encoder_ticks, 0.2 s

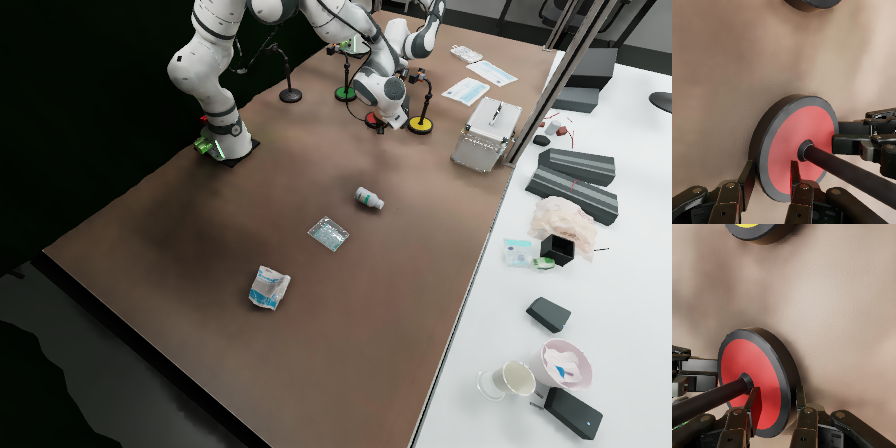R joints 17 37 19 -113 45 141 -35, 433 -89 27, -30 52 -80, 40 -69 -60, 33. L joints 15 66 -58 -117 116 163 -143, 386 3 34, 16 -62 -77, 29 -72 63, 33. Camera 816 -1084 765, -29 49 -82, 85 52 1
2236,2471,2266,767,2556,3649,1648,33,2217,2803,1392,716,3367,3906,423,33

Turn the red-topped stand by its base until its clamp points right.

2257,2516,2268,837,2538,3619,1681,32,2184,2827,1381,742,3380,3883,407,32
